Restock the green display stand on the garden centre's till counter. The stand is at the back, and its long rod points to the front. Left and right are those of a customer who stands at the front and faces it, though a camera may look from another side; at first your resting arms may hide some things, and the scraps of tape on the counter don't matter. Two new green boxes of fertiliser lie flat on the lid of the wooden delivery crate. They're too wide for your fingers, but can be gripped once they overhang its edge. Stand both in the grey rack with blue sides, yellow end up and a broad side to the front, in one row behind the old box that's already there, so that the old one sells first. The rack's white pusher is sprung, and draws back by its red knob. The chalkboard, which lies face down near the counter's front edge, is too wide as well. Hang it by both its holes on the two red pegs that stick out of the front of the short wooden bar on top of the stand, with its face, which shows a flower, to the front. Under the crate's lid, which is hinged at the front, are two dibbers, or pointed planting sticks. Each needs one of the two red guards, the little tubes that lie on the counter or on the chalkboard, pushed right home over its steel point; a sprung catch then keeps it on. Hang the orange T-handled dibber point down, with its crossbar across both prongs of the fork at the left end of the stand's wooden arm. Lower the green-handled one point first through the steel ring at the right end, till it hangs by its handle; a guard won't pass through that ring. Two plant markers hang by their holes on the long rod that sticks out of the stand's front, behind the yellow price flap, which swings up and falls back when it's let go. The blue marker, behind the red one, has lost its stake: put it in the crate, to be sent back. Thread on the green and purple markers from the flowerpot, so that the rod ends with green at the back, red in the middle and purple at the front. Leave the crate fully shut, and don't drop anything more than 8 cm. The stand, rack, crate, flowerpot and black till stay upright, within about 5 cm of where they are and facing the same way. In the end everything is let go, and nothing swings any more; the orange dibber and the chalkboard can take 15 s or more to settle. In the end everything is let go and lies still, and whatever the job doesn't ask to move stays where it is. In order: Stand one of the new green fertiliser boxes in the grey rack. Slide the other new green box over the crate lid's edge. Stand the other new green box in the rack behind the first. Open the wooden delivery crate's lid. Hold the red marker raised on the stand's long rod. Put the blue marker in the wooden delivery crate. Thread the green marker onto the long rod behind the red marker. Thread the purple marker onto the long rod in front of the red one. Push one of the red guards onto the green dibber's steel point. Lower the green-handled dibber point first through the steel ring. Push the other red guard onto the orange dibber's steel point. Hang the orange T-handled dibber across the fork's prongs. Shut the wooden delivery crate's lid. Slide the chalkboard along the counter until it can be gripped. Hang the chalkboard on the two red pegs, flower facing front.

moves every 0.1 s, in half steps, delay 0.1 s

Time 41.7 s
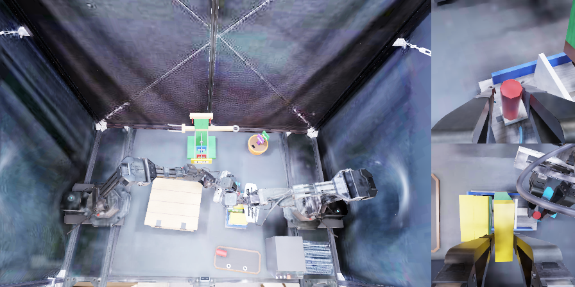C565 R544773303485599503496503400022 L544793322585545473470500405020

R508544513
R506524513
R508512509
R508510509
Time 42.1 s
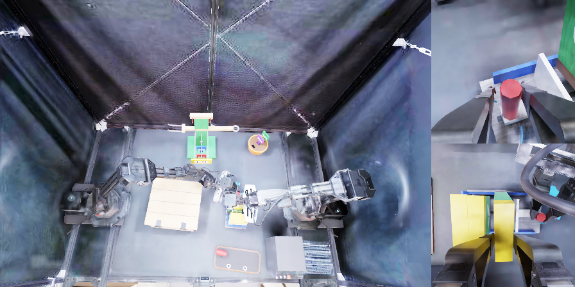C565 R544777304485599503496503400022 L544793322585545473470500405020

R508510509
R508510509
R505508507
R503504504
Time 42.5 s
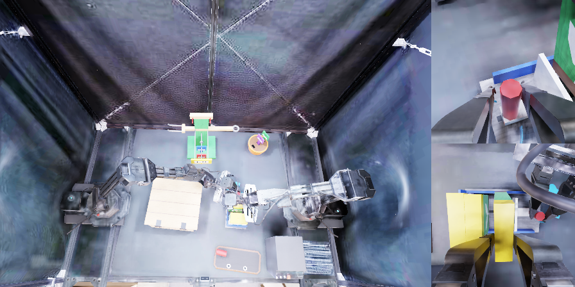C565 R544778305485599504495503400022 L544793322585545473470500405020

hold
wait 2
R503500504501500496490 L500502500490496502500
R505500505501502492490 L498502502483490505500
R501500508500502488490 L498502500477488506500
